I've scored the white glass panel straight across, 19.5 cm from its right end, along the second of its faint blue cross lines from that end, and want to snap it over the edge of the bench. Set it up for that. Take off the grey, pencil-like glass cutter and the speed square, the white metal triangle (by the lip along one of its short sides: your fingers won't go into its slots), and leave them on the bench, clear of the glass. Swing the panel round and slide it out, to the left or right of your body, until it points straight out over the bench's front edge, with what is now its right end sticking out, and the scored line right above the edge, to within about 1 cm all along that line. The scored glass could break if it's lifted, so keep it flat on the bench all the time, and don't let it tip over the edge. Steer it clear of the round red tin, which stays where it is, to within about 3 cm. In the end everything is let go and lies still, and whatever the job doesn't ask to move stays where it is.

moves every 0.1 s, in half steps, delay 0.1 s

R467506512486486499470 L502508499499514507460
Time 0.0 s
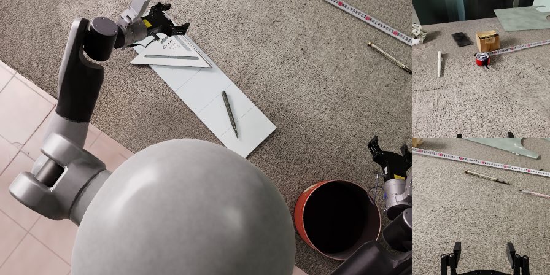C581 R620720282525558577595498470070e559709174 L481719369560559554567499426070e407706269

R437512522474472499470 L503516498501530513460
R422508533470466496479 L499518503501534518464
R419510532468468495495 L499518503502534520483
R432506530475474496500 L502518503502536520493
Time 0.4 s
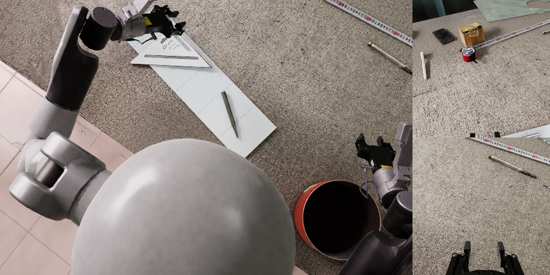C581 R604724287510574567599495491041e569704175 L482722368565565540548505412024e400699277

R451502523484480496500 L500518504501534518500
R460506518486486499500 L499518505503534517500
R466506513483488498500e610394495 L499518503503534517500
R462510510479486496500e605392514 L498518504502534520500
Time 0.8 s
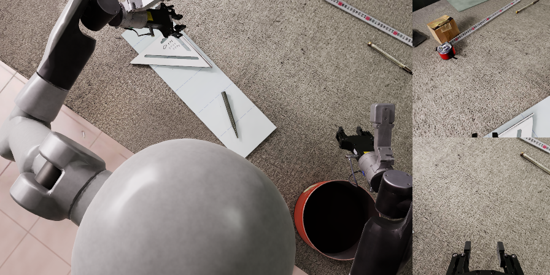C581 R594725293501578562600495504041e583693177 L483727368565572523523510403023e396690289

R458514510478484494500e586404534 L500516504502534520500
R451510519482484492500 L501514506503534517500
R438506528483482494500 L501514506503534517500e508452555
R411510534482478496500e542444589 L501514506501534518500e513452555
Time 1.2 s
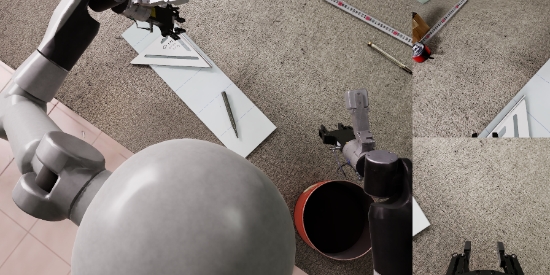C581 R580729295495587549598496517041e597679186 L483731367559580508496512401023e397683299

R403512539484478496500 L498514508501534518500
R389514543489480497500 L502514508503534517500
R382518540493484499500 L505514504502534515500
R373526531495488503500 L508512502502534515500e535470545
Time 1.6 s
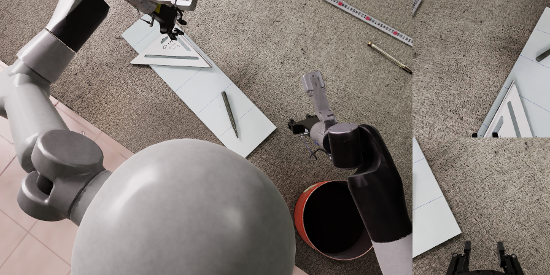C581 R559733302491591539596497529041e599675204 L482735367549587494469511405023e403676308

R370530526498492504500e468528581 L507512505502534515500e532452548
R369534517503498505500e466526565 L499512507503532517500
R376532513506502503500 L499510507503530517500
R387532504 L505510504502530515500
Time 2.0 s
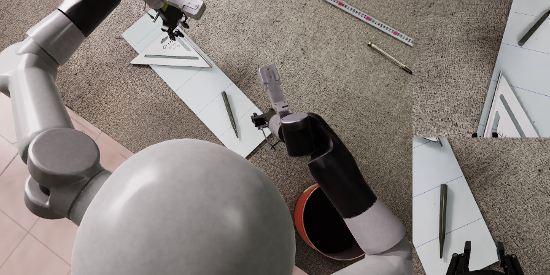C581 R535739307489590541596498529041e593680218 L483738367536592484447506416023e410669316

R398530498502498503500 L503510505502530515500
R431522500e478504538 L503510505502530515500
R451518498e488492535 L503510505502532515500
R484506504 L503504505502518508500
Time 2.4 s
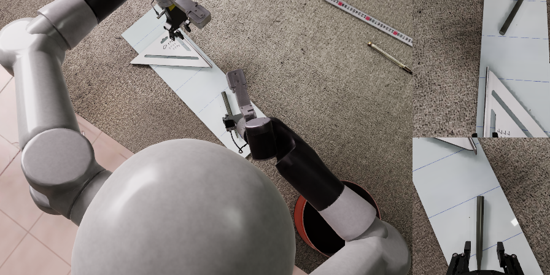C581 R519744307487590542595500530041e587685225 L484741367522595478429500430023e417661322

R492502502 L501498506
hold
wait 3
R499514510 L504518495
R495530519 L507536489500502500500
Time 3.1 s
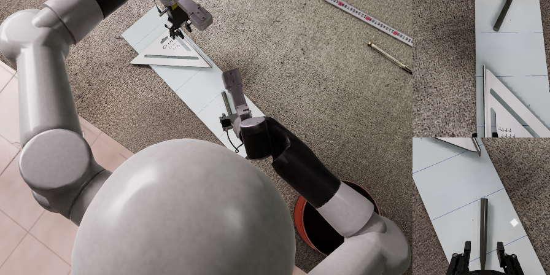C581 R519745308487590542595499530041e586684227 L484742367521595479428501431023e420659324

R492536518 L506544483
R491534512 L505538485498504501500e515498505
R493526508e496494516 L506530490e515490505
R494522506e497490515 L502520496
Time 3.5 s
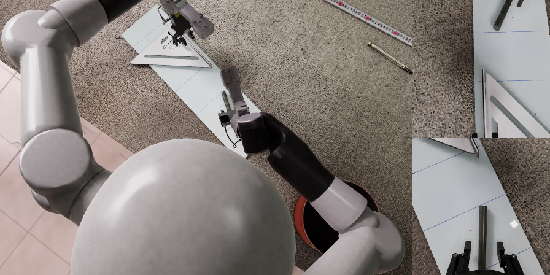C581 R517751311487590542595500530041e584685229 L485749365521595478426500432023e421660324

R499508507 L503510498
L502504496
L501504497
L501504497
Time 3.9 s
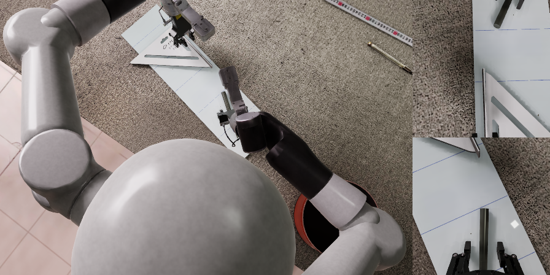C581 R517752312487590542595499530041e584684231 L486750365521595478426500433023e422660324

L501504497
L500502496
L500502496
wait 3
R500502500500500500468 L499506498501500502486
R500504500500500500468 L500508500501500502486
R500504500500500500470 L500506500500500500482
R499504498500500500487 L502504499500500500490
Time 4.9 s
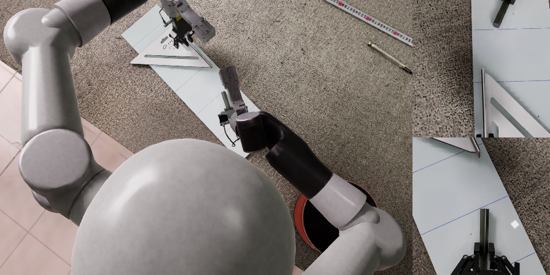C581 R517753312487590542595499530012e584684231 L486751364520596478426500432004e422660324

R499504498500500500489
R499504498500500500489
R501504497499500498489
R514474497 L509472508
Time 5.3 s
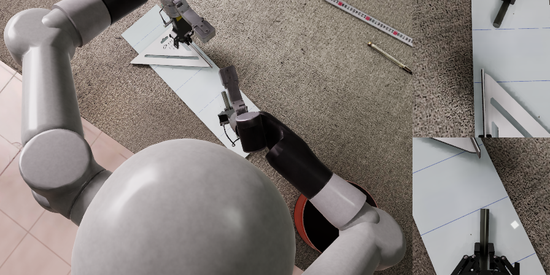C581 R517753312487590542595499530012e584683230 L486751364520596478426500432004e423659325

R527442494 L519442517
R525452504 L520448519e512468509
R512482505 L511474512e507478508
L499494505
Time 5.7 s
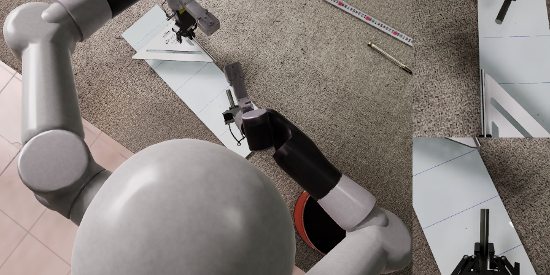C581 R520746311488590542595499530012e586681230 L488745366519596478426499432004e424657326

L502494503
L502494503
L502494503
L502494503
L502494503
L502496503
hold
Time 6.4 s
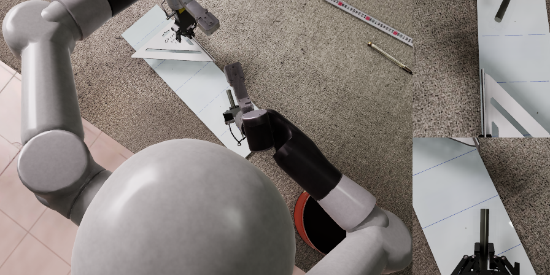C581 R520746311488590542595499530012e587681229 L488744366520596478426500432004e424656326

hold
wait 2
R521500500501502502490 L512498509500480500497
R544500500 L524498518500458500497
R569500500500506500490 L530500520499450498497
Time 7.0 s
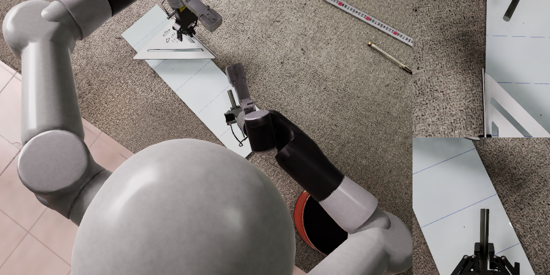C581 R524746311487590542595500530012e589680227 L490744369523596482438500422004e424656326

R581496500499508498490 L530502517499452498497
R588496501500508500490 L528504516500452500497
R589496502500508500490e536464466 L528502516500452500497
R592498500499510498490e532462468 L528502516498452501497e510500501
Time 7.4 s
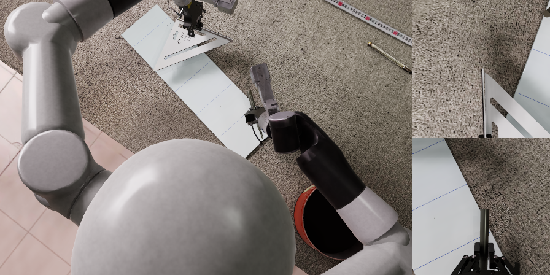C581 R540746310489590542597500526012e595676220 L496744374528596492470500404004e425657326

R592496503502510499490 L530502517497452499497e513504502
R591498501502508499490 L528500521500452500497
R591498499499508498490 L528502521500450500497
R590498500499508498490 L529504515500452500497
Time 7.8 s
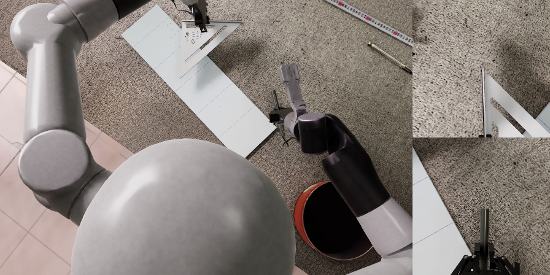C581 R557746310491590543598500521012e600670214 L502743379530595502507500400004e427659325

R590498500502508499490 L531504514500452500497
R587502499500508500490 L529504515497452499497
R582504499500508500490 L531506514497452499497
R564514500 L529512515497450499497
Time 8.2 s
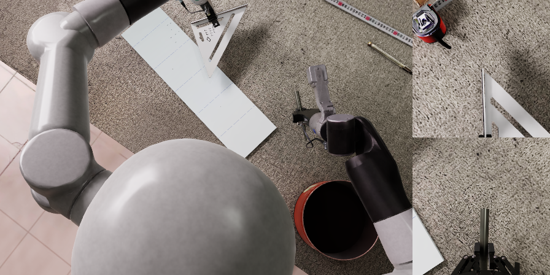C581 R573746310493590543599500516012e602667209 L507743384527595514542501409004e433665324

R550524499 L531518510497450499497
R527530499 L525530507497460499497
R514530501 L518538511500468500497
R500526500 L510540501497482499497
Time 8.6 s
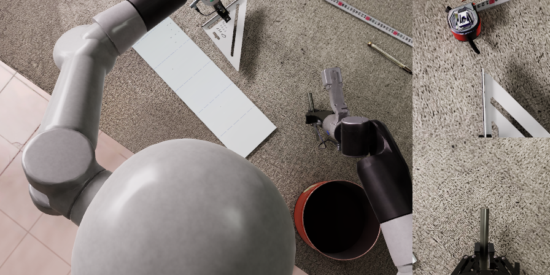C581 R580751310494590544599499515012e602666208 L512748388522595521567501426004e440672322

R496520500 L507538492
R497506502500500500519 L499516498500500500515
R498496501500500500519 L498502497501500502515e495486507
R498494501500500500516 L499498498501500502512e493484508
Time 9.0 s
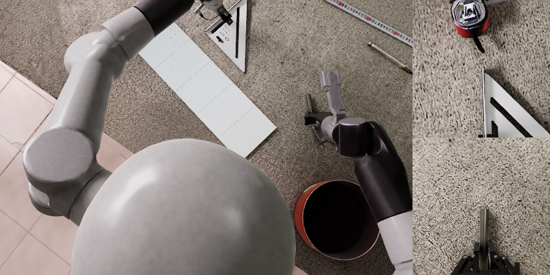C581 R580754310494590543599499515026e602667209 L514752386523595520569498428015e443674321

R499496503 L492498507
L495502503
L496502500
L496502500
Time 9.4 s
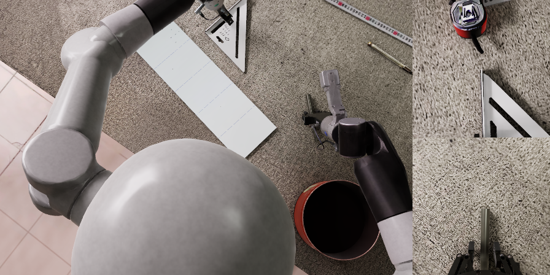C581 R580753310495590543599499515029e603666208 L513751387522595521569500428017e441672322

L496502500
L497502499
L497502499
L497502499
L497502499
L497502499
L497502499
L497502499
R506464499 L496470484
R510428497 L497440470
R547408494504510500500 L520450438501506497500
R579414485507518501500 L528476420504508502500
R589434479509520500500 L546502391501510502483
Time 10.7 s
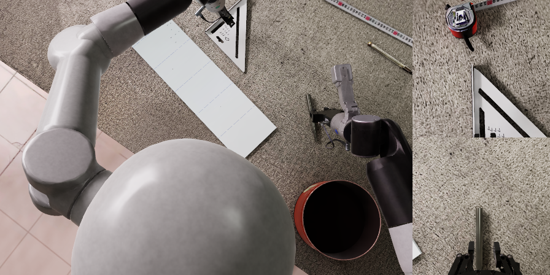C581 R587738308496589545600500509029e604662203 L515742376521595521568501427017e437672322

R578450479506516499500 L551512383500510500483
R555468483504510500500 L557516378500508500491e505516493
R541474491503508501500 L557516378500508500500e513504499
R520488495 L550514386503510501500
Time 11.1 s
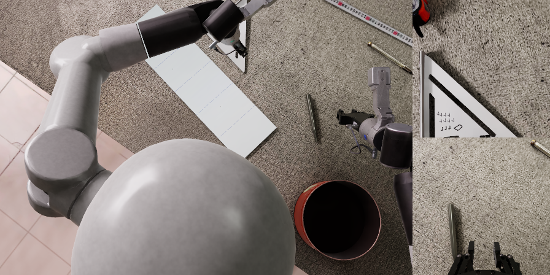C581 R599731305500588548600499500029e606658196 L525745353521596521564502424000e437677319

R508496498 L551514388503510501500
L537528399501508502500
L527536413e521504497
L513534442e513494502
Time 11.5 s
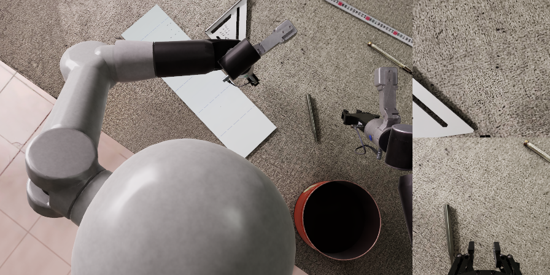C581 R601730305501588548600499499029e606657195 L533750333522595521561503421000e441680318

L507520464
Re503488501 L504508484
Re503488501 L502504492
R503496501
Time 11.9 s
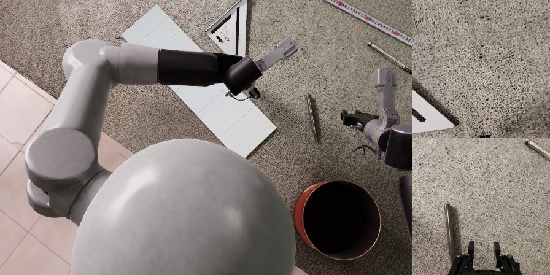C581 R600730304501588548600500500029e606656195 L533752329522595521561504421000e442680318

R501496502
hold
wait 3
L497512495
L493524492
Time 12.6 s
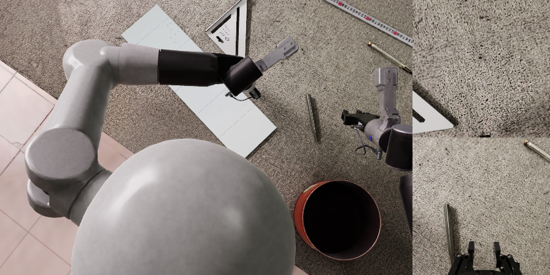C581 R600730305501588548600500500029e606656196 L534753329522595521561504421000e442680317

L492522491
L493514495
L490506494
L484504488e486488508
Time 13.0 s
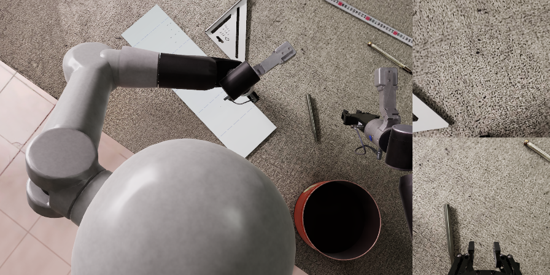C581 R600730305501588548600500500029e606656196 L533756327522595521561504420000e441681317

L476502479497504499500e476484511
L470500476495506499500
L459500468493506499500
L452502460493506499500
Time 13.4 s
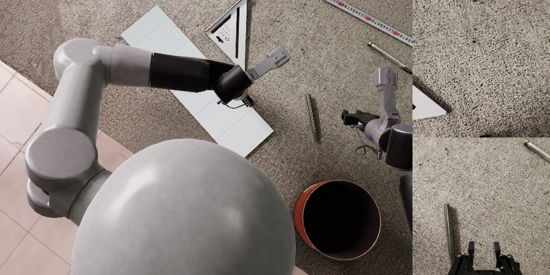C581 R600730305501588548600500500029e606656196 L528756322524595518558500419000e435679318

L440504451490508499500
L430504446490510499500
L422504448490510499500
L420504449488510500500
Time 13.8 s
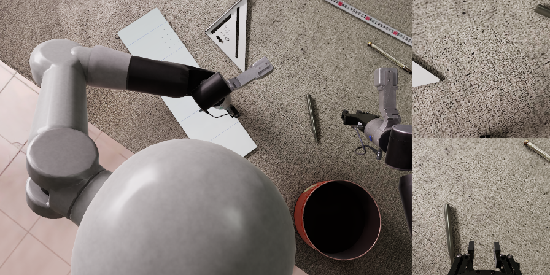C581 R600730305501588548600500500029e606656196 L516756312527596510553494415000e422677317

L417504455489510501500
L415504456492510502500
L414504459492508502500
L413504460489508501500
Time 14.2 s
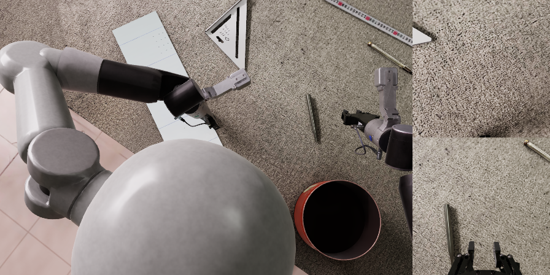C581 R600730305501588548600500500029e606656196 L501756303528596502547488412000e408672314

L410504466490510503500
L407504470491508505500
L408502472493508504500e431456463
L409502474492508502500e432450461
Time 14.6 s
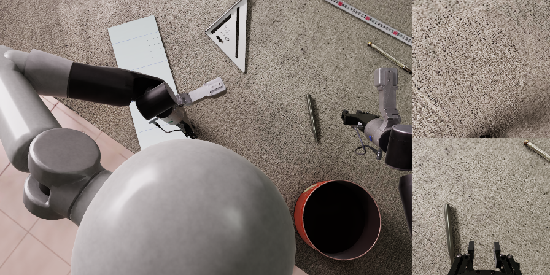C581 R600730305501588548600500500029e606656196 L484756296528596494540483410000e394663308

L407502475492506502500
L405502478493506504500
L405502478494506506500
L405502483494506506500
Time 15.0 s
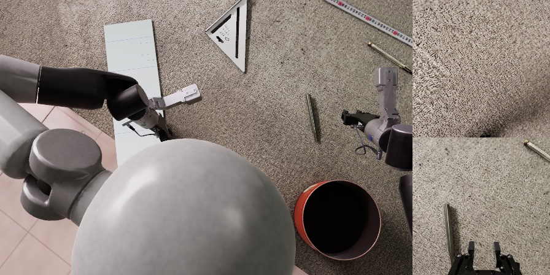C581 R600730305501588548600500500029e606656196 L467756291527595487535478409000e383652301

L406502484493506504500
L404502485494504506500
L402502489496504505500
L403502491496506505500
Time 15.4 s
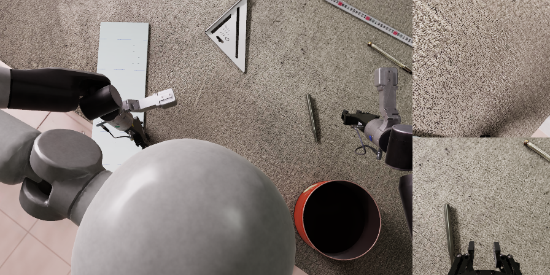C581 R600730305501588548600500500029e606656196 L450756288526595482530474408000e377640294

L413502497496504505500
L425502501496502505500
L442502503
L452504504500500504500
